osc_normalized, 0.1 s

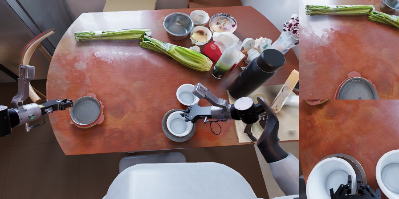R 335 -147 71, 25 69 -68, 84 -50 -20, 10. L 409 346 136, 51 -40 -76, -33 -91 25, 21. Camera 117 26 822, 37 -3 -93, -9 -100 0

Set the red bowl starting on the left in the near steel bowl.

[0.001, 0.001, -0.008, 0.000, 0.000, 0.000, 1.00, 0.000, 0.000, 0.000, 0.000, 0.000, 0.000, 0.39]
